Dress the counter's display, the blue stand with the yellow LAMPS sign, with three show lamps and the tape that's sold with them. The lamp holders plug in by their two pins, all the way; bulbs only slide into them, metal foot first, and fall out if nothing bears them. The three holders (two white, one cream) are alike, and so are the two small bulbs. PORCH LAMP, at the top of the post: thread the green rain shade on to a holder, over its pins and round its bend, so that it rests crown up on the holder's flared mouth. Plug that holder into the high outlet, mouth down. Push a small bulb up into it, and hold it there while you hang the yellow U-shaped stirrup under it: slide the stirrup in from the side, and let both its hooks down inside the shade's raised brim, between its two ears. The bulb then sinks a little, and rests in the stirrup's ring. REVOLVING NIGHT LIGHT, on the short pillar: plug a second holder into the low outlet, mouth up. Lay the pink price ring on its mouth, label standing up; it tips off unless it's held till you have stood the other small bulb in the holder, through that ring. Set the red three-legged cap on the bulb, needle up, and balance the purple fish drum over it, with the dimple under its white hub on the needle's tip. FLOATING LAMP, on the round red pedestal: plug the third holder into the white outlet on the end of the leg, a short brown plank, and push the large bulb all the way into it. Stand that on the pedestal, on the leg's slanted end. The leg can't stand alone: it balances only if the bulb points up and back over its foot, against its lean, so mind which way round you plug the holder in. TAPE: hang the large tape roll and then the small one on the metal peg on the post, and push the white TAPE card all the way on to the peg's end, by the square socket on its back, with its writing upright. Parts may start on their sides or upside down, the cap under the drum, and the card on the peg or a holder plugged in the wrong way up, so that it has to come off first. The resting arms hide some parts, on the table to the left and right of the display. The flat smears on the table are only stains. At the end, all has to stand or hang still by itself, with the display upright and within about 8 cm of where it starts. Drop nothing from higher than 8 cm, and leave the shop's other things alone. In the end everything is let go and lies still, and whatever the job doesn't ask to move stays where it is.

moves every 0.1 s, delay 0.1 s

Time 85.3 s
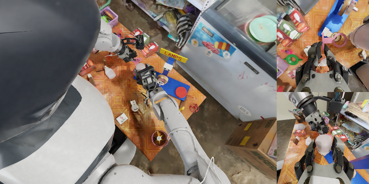C574 R507672339455511589589500545056e558630215 L500688356549587507512501401005e407588376

R499500513505501503500 L503500502500494500500
R499500510503501502500 L503500499499496500500
R499500508503501502500 L503500499500497499500
R499499507503501502500 L503500501500497499500
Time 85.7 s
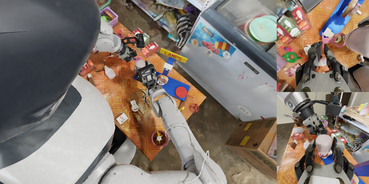C574 R507671343456504590590500544056e557633218 L501688358549587511520502402005e408589376

R499501507502501501500 L502500499499497500500
R499500507503501501500 L503499500500497500500
R499500506503501502500e494510503 L503500501500497499500
R499501503e496508500 L503500500
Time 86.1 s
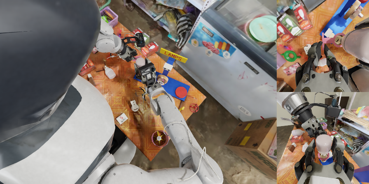C574 R507671346458500591591500542056e556635220 L501688358548587513524501403005e408590376

hold
hold
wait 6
R500505500 L499505499
R500509499 L498509499499500499500
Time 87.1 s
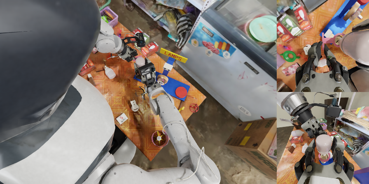C574 R507672346458499591591500542056e554637221 L502689358549586513525500403005e408591376

R499508499 L497507499
R498508499 L496508500
R499508499 L497508501499500499500
R499509499 L496509500
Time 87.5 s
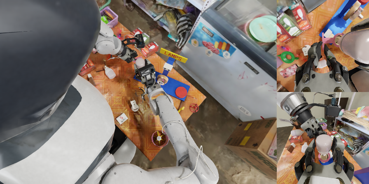C574 R506674346458499591591500542056e554638221 L502691357550586512524499403005e408592376

R499508499 L497506501
R499508499 L498503501
R499508499500500499500
R499506499
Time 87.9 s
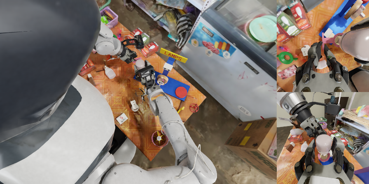C574 R506677346458499591591500542056e553639222 L501692358550586511525499403005e408593376

R499503499
hold
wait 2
R500504500
R500506500
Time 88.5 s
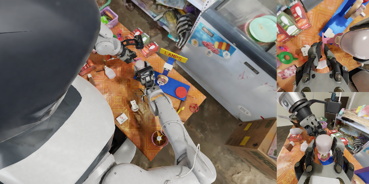C574 R506678346458499591591500542056e553640222 L501693358550586511524499403005e408593376

R500506500
R499506500
R499507500
R499506499
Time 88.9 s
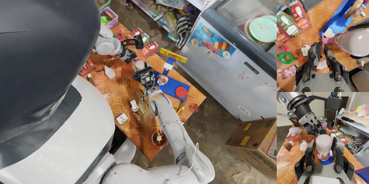C574 R506681346458499591591499542056e552641223 L501693358550586511524499403005e408593376

R500506499
R500507500
R500507500
R499506500
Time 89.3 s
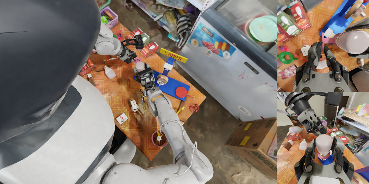C574 R506683346458499591591500542056e551641223 L501693358550586511524499403005e408593376

R499507500
R499506500
R500507500
R500500500500500500500
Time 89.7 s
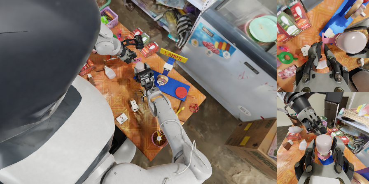C574 R506684346458498591591499542056e551642224 L501693358550586511524499403005e408593376

R500500500
R500498501
hold
R502501499
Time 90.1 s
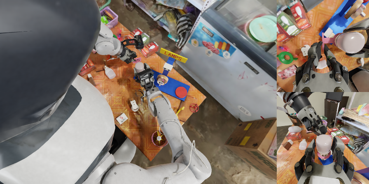C574 R506684346458498591591500542056e551642224 L501693358550586511524499403005e408593376

R503503497499500500500
R503505498
R502508499
R501507499
R500507499
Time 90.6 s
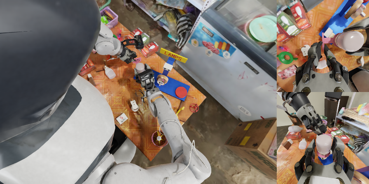C574 R507686345458499591591500542056e550643224 L501693358550586511524499403005e408593376

R500507500
R500506500
R500503500
R501502499
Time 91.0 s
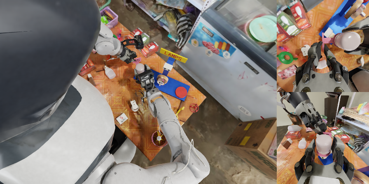C574 R507687345458499591591500542056e550643224 L501693358550586511524499403005e408593376

R501502499
R501502499
R500502499
R500502499
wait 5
R500501500499500500514 L500499500500500500514
R501501500500500500514 L500500500500500500514
R501499500500500500510 L500500500500500500510
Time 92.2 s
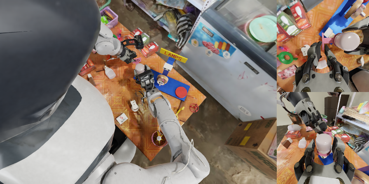C574 R507689345458500591591500542067e550643224 L501693358550586511524499403016e408593376

R500497501
R500497501
R500496502
R500496502
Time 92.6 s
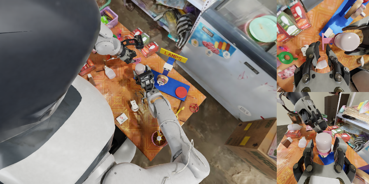C574 R507689345458500591591500542069e550643224 L501693358550586511524499403017e408593376

R500496502
R500496502
R500496502
R500496502
R500497501
R500498501
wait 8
R505500489
R510500478
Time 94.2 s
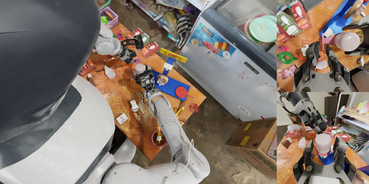C574 R507687344458499591591500542069e551643222 L501693358550586511524499403017e408593376

R513502473499501501500
R512503473498502502500
R506504476496504506511
R503505480493506510511
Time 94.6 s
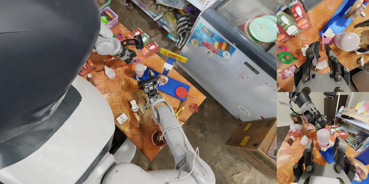C574 R512687335461499592592505539073e552641215 L501693358550586511525499403017e408593376

R498505483491507513507
R498504484491509514500
R496504485491509514500e494503477
R496504485490509515500
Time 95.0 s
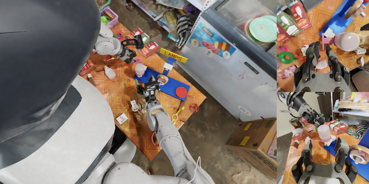C574 R511689329471505596593527526079e551640207 L501693358550586511525499403017e408593376

R497503485490509515500
R496504485491509515500
R496504485491509515500
R495504485490508515500
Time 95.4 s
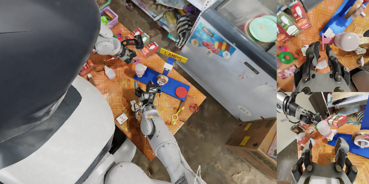C574 R510690324483512598586550509079e549641201 L501693358550586511525499403017e408593376

R495504485490508515500
R495504485491509515500
R494505485491509514500
R493505485490509515500
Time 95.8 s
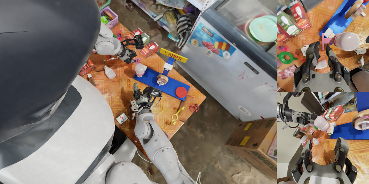C574 R508692318493525597571569487079e547641195 L501693358550586511525499403017e408593376

R493505485490509515500e491503485
R493505484491509515500e491503485
R493507483491509515500
R493507484491509515500
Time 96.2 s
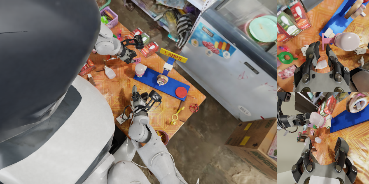C574 R506694313498535594555579471079e545641191 L501693358550586511525499403017e408593376

R493506485491509515500
R492506484490509514500
R492507484490509514500
R491506485491509515500
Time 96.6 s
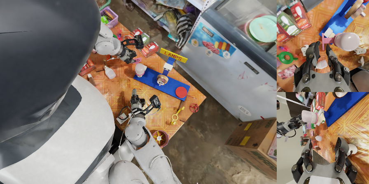C574 R503697307502548588532583454079e543642188 L501693358550586511525499403017e408593376

R492507484491509515500
R492507484491509515500
R492508484491509514500
R492508484491509514500e490503489
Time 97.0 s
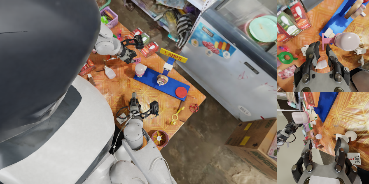C574 R500700301501561580503579439079e540643185 L501693358550586511525499403017e408593376

R491508484491509515500e490503489
R491508483490509515500
R490508484491508515500
R491507485491509515500
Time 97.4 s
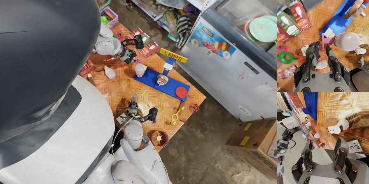C574 R497703295497569572481570431079e538643183 L501693358550586511525499403017e408593376

R492509483490509514500
R491508484491509514500
R491508484491509514500
R492508484491509514500
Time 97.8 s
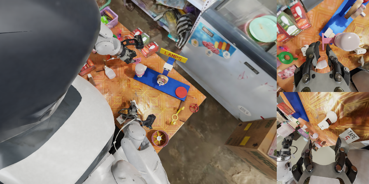C574 R493707289490577563457554427079e537643181 L501693358550586511525499403017e408593376

R492508484491509514500
R492509483490509514500
R492509483490509515500 L496493499
R493509483491509514500e494497491 L491485498
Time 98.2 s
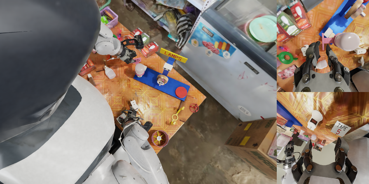C574 R489709283480582554438532428079e536642179 L500692358550586511525499403017e407592376

R494510484491508512500e494498491 L490483497
R494509486492507511500 L492486497
R496507489494506509500 L493489497
R498504493497503505500 L495494498
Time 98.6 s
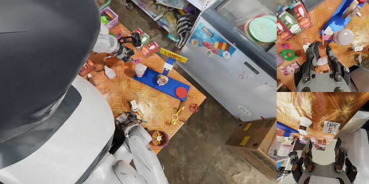C574 R486712278471583548427513433079e534641177 L497686357550586512525499403017e402590376

R498504494497502504500 L496495499
R498504493496503504500 L495494499
R498505493496503504500 L496493498
R498505493496503505500 L496494498
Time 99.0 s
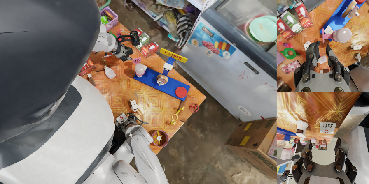C574 R485713276468583546424506435079e534641176 L496684357550586512525499403017e400589375

R498505493497503505500 L495494498
R499504494497503504500 L496495498
R499503495498502502500 L497497498
R501502497 L498499499
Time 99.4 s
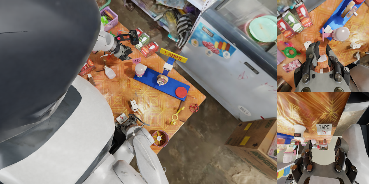C574 R484714274465583544421499439079e534640175 L495682357550586512525499403017e398588375

R500501497
R500501498
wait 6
R496510504
R493518508500499500500
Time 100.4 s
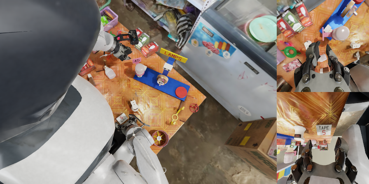C574 R484716274466583544421500439079e534641176 L494682356550586511525499403017e398588375

R492516508
R494512508
R495512508
R495511507
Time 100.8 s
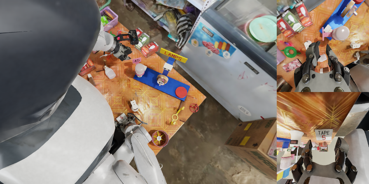C574 R482723277465583543422499438079e531646178 L494682356550586511525499403017e398588375

R496507505
R496505504
R497505504
R497506504
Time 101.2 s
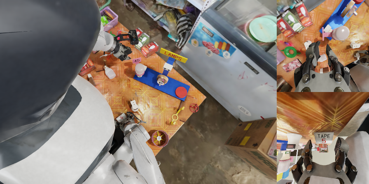C574 R480725278465583544422499438079e529649180 L494682356550586511525499403017e398588375

R497506504
R497506504
R497504504
R498502503501500499460
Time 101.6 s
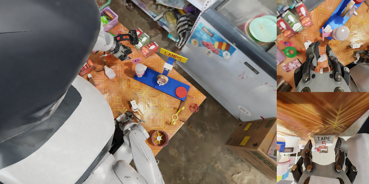C574 R480727280465583544421499438079e528650181 L494682356550586511525499403017e398588375

R499500502501500499460
R499499500500500500460
R498500500500500501460
R499500500500500501460
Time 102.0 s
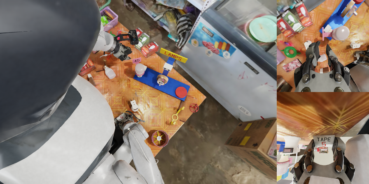C574 R480727280466583544422501438062e528650181 L494682356550586511525499403017e398588375

R499500500500500500460
hold
hold
hold
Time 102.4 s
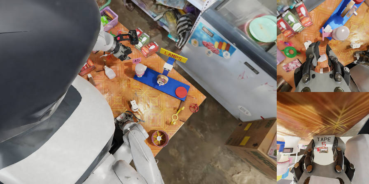C574 R480727280466583544421501438062e528650181 L494682356550586511525499403017e398588375

hold
R499485500
R500470500
R509467505501499495490
R519474508502498490490
R527478514503497486490
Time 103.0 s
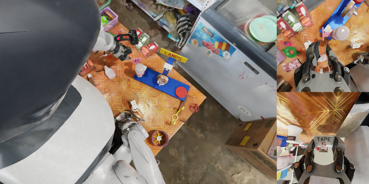C574 R482717281471585544423506437062e530649181 L494682356550586511525499403017e398588375

R532482515503497483490
R522487512503498488490
R520487512502498489490
R526486513502497484490
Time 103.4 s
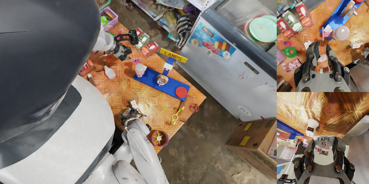C574 R493712284487589544428522434062e532649184 L494682356550586511525499403017e398588375

R518488512503498489490
R514491510502497490490
R521491511502495485490
R521489515503494482490
